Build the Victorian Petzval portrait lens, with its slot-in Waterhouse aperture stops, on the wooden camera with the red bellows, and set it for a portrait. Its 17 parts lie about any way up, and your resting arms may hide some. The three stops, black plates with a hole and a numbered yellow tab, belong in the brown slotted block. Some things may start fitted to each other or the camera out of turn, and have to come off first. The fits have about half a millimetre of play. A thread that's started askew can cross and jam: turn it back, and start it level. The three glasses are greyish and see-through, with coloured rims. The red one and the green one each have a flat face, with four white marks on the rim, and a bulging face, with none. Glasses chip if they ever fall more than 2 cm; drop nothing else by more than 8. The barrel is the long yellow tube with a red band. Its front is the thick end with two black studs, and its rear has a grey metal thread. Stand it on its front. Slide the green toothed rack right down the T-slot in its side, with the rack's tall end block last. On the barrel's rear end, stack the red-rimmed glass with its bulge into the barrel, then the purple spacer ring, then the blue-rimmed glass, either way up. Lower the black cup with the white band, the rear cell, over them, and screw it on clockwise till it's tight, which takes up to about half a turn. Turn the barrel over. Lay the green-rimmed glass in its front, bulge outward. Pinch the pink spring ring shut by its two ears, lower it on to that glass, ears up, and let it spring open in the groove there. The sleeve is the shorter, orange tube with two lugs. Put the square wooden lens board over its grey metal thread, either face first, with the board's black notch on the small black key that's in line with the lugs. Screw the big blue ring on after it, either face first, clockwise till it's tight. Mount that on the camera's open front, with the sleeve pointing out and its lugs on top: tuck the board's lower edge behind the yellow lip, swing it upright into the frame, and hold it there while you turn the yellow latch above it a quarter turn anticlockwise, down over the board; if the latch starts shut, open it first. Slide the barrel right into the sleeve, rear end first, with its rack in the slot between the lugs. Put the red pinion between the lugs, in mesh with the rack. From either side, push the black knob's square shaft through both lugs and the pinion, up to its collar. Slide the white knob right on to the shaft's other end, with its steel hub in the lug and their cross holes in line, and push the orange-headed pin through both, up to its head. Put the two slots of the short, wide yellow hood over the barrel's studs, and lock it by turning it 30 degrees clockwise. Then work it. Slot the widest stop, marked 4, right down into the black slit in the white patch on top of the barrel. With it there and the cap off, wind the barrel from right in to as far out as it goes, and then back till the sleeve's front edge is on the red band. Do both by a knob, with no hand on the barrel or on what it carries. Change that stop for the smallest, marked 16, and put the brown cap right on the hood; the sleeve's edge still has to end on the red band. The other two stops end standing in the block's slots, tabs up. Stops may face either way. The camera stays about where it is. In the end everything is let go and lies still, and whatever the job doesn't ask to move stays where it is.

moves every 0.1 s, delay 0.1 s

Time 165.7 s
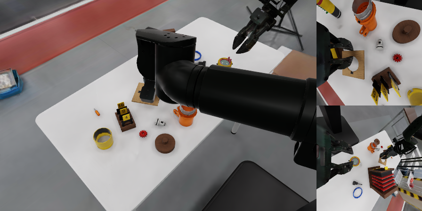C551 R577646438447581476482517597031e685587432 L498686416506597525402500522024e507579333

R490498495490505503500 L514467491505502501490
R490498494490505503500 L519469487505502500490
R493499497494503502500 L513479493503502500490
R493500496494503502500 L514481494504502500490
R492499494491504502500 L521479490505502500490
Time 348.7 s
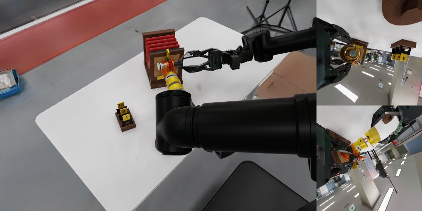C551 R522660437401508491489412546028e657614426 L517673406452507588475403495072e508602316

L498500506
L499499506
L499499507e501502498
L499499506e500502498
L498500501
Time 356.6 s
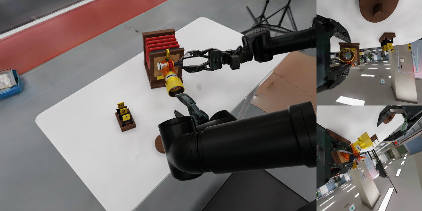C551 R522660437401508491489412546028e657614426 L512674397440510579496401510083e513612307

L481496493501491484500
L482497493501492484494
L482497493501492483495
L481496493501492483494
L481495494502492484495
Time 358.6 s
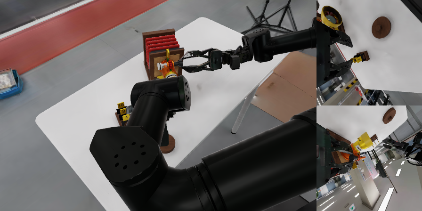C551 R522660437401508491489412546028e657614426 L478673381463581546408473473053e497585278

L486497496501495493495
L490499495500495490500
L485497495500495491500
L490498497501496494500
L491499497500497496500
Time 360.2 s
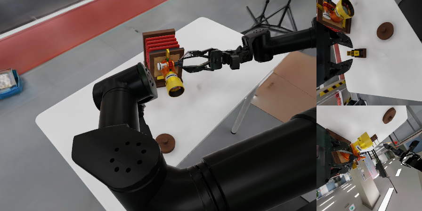C551 R522660437401508491489412546028e657614426 L469672377481588543409500459048e496581278

L497512509
L498511506
L497511504499500499500
L500511503
L499508501
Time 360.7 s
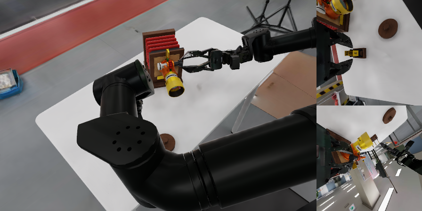C551 R522660437401508491489412546028e657614426 L467677381481590540409500458048e496583285

L500507502
L500508502
L500509502
L500509501
L501507501
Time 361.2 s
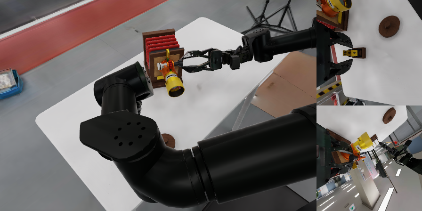C551 R522660437401508491489412546028e657614426 L466680382481590540409500458048e496585287

L501504500
L501502500
L501502499499500500460
L501501499499500500460
L501501499500500500463
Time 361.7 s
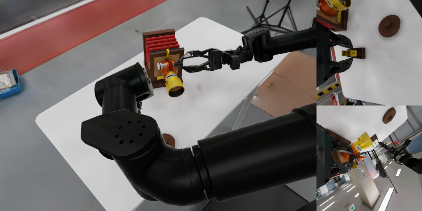C551 R522660437401508491489412546028e657614426 L466681383482590539409499458033e496585288

L500501500500500500474
L500501500500500500474
L500501499500500500474
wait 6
L501491500
L501481500
L501470501
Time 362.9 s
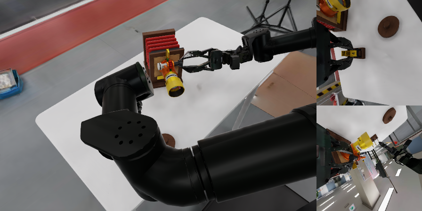C551 R522660437401508491489412546028e657614426 L467680382482590539409500459027e496584287

L501464502
L503454502
L506446502501501501490
L512446509502502501490
L518450515502503501490e496477503
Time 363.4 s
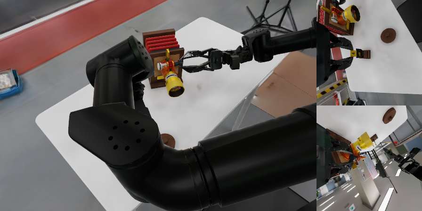C551 R522660437401508491489412546028e657614426 L470660382482591539409500459027e495577284

L523465520501503501490e497483510
L522478523501503502490
L525487523501503501490
L526490523501503500490
L527492524501503500490
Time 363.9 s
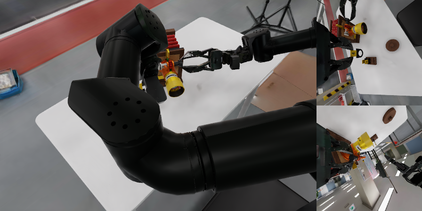C551 R522660437401508491489412546028e657614426 L482646392483590541407500463027e493572290

L526493524501503501490
L527493525501503501490
L527493525501503500490
L527493524501503500490e502492522
L525493524501503501490e502491523
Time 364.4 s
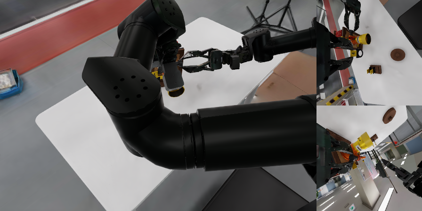C551 R522660437401508491489412546028e657614426 L496643404485589543405500468027e494572300

L525492524501503502490
L526492524
L524495524500502500490
L521497522501503500490
L517498519
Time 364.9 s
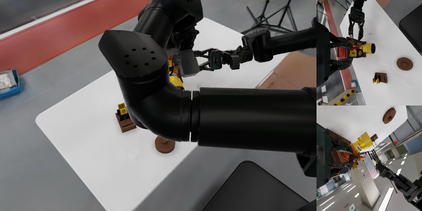C551 R522660437401508491489412546028e657614426 L509640416486588545404500472027e496570312

L513499515500501501490
L509499509e503494511
L503503507e502495507
L500506507500501500490
L500507507
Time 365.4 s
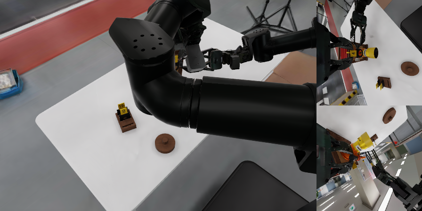C551 R522660437401508491489412546028e657614426 L513641422487588546404499474027e498570318

L500506505500501500490
L501507504
L501507504
L501506505
L500505504
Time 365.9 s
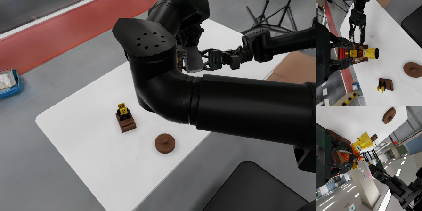C551 R522660437401508491489412546028e657614426 L514644425487588546403499475027e499571320

L500503502
hold
hold
hold
L499503501499501500490
L498505501498501499490
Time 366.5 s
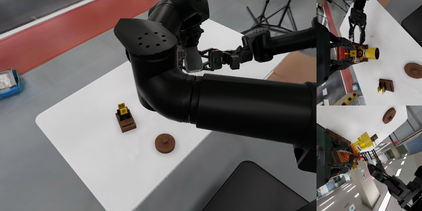C551 R522660437401508491489412546028e657614426 L514645426488588546403499475027e499571321

L497504500
L497503501499500500490
L499505501
L500503500
hold
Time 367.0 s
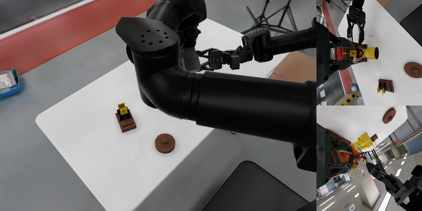C551 R522660437401508491489412546028e657614426 L513648426489589544403500476027e500571323

hold
hold
L500501500
L499503500
L499502500
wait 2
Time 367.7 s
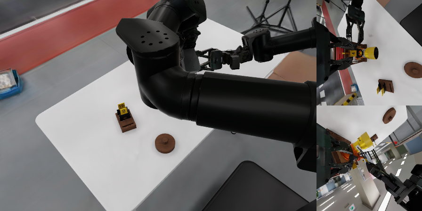C551 R522660437401508491489412546028e657614426 L513648426489589544403500476027e500572323

hold
L499503500
L500506500
L500506499
L501506500
L500507500
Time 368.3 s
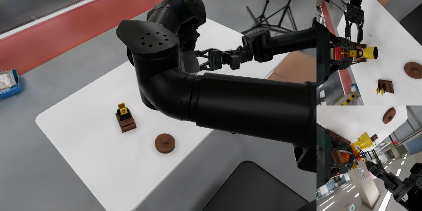C551 R522660437401508491489412546028e657614426 L513650426489589544403500476027e500572323

L500506500
L500506500
L500507500
L500506500
L501505500
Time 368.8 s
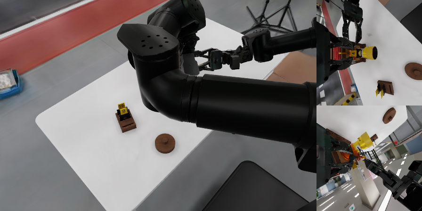C551 R522660437401508491489412546028e657614426 L513653426489589544403500476027e500574323

L501506500
L500506500
L500506500
L500507500
L500500500
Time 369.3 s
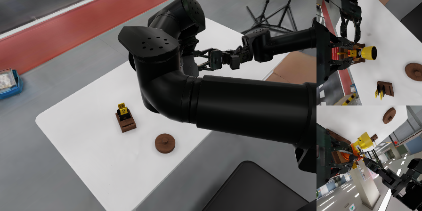C551 R522660438401508491489412546028e657614426 L513655426489589544403500476027e500575323

L500500500
L500500499
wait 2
R500500500495500499490 L501499499
R500500500490500498490 L501499498
R500500500490500498490 L501500498
R500500501491500498490 L500501498
R500500500495500499490 L500501498
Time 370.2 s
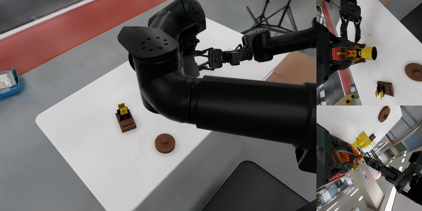C551 R522660437401510490486419557028e657614426 L513655426489589545403500476027e500575323

L500501498
L500501498
L500501498
L500501499
L500501499
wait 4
R500500500495500499490 L500502499
R500500500490500498490 L500503499
R500500501494500498490 L500503499
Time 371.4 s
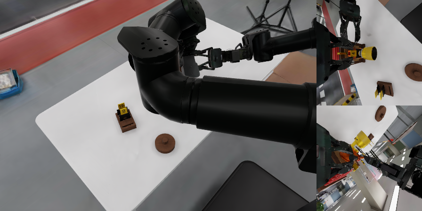C551 R522660437401511489485424563028e657614426 L513655426489589545403500476027e500575323

L500502499
hold
hold
L500503500
L500506500
L500508500
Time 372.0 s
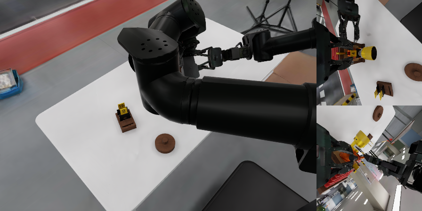C551 R522660437401511489484426566028e657614426 L513655426489589544403500476027e500575323

L500500500
L500500500
L500500500
L500499499
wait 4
R500500500496500499490
R500500500492500499490
R500500500491500498490 L500499500
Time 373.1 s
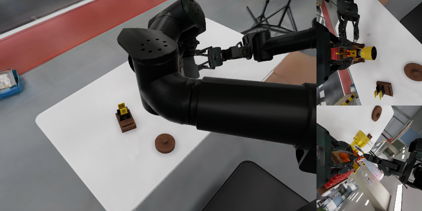C551 R522660437401512488483429569028e657614426 L513656425489589544403500476027e500575322

R499500500491500498490 L500499499
R500499500496500499490
hold
hold
hold
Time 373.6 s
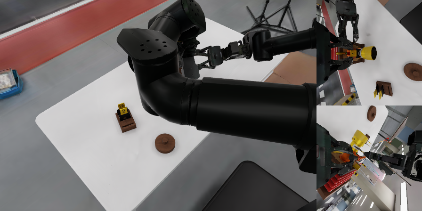C551 R522660437402513487482436575028e657614426 L513656425489589544403500476027e500575322

hold
L500502501
L500505501
L500508500
L501508501
L501508501
L500508500
L500508500
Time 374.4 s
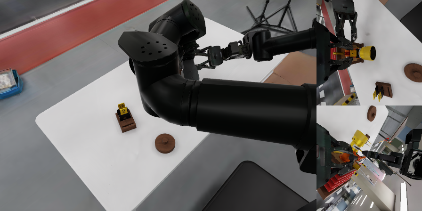C551 R522660437402513487482436575028e657614425 L513659425489589544403500476027e500577322

L500508501
L500508501
L500509500
L500506500
L500500500
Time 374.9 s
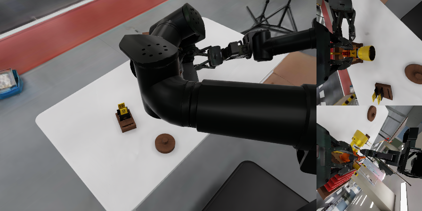C551 R522660437402513487482436575028e657614425 L513661425489589545403500476027e501578322

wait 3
L500501500500500500516
L500501500500500500516
L500501500500500500514
L500500501500500500507
hold
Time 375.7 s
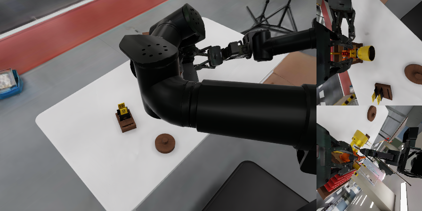C551 R522660437402513487482436575028e657614425 L513661425489589544403500476041e501578322

hold
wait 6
L501489495
L502478489
L502471488
L502471489
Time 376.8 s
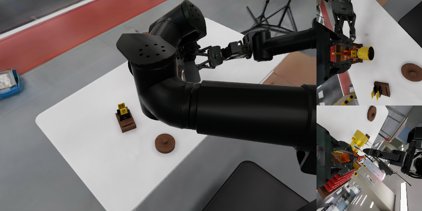C551 R522660437402513487482436575028e657614425 L514657422489589544403500476042e499576320

L501482494
L499493499
hold
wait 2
R499500500505500501490
R499500500511500503490
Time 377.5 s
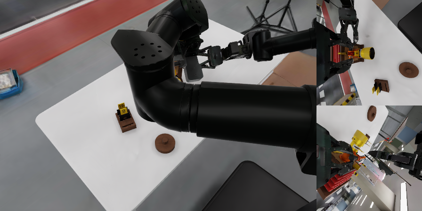C551 R522660437402513487482435574028e657614426 L515651420489589544403500476042e498574317

R500500500515500504490
R500500500517500504490
R500500500518500504490
R500500500518500504490
R499500500515500503490
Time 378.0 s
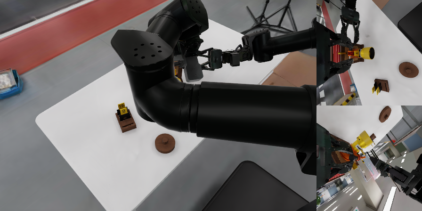C551 R522660437401508491488415551028e657614426 L514651420489589544403500476042e498574317

R499500500512500503490
R500500500509500502490
R500500500507500501490
R500500500507500502490
R500500500507500502490
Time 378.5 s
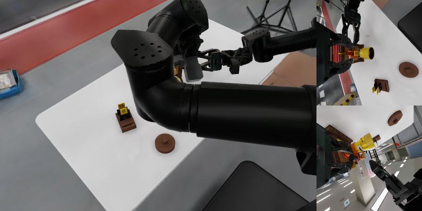C551 R522660437400506492492406533028e657614426 L514651420489589544403500476042e498574317

R499500500506500501490
R499500500507500501490
R499500500507500502490
R500500500500500500490
R500500500500500500490
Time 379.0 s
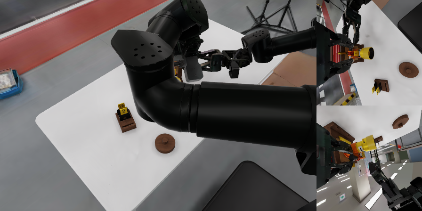C551 R522660437400504492495403524028e658614426 L514651420489589544403500476042e498574317

hold
hold
hold
hold
R500500500496500499490
R499500500491500498490
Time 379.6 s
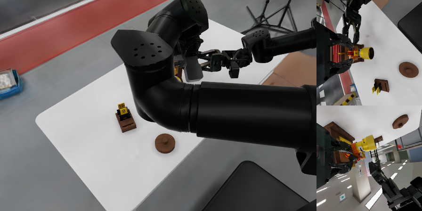C551 R522660437400504492494403524027e658614426 L514651420489589544403500476042e498574317

R500500500486500497490
R500500500483500496490
R500500500482500495490
R500500500482500495490
R500500500482500496490
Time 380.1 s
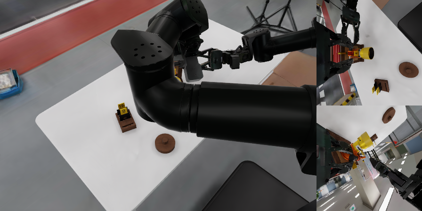C551 R522660437401509491488414550027e657614426 L514651420489589544403500476042e498574317

R500500500482500496490
R500500500482500496490
R500500500482500496490
R500500500481500496490
R500501500481500496490
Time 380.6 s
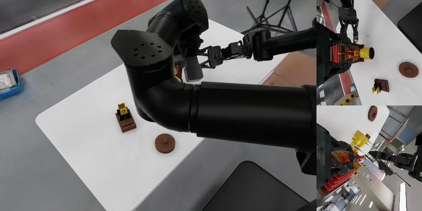C551 R522660437402513487481437576027e657614426 L514651420489589544403500476042e498574317

R500501500482500496490
R500500500482500496490
R500500500481500496490
R500500500481500495490
R500500500482500495490
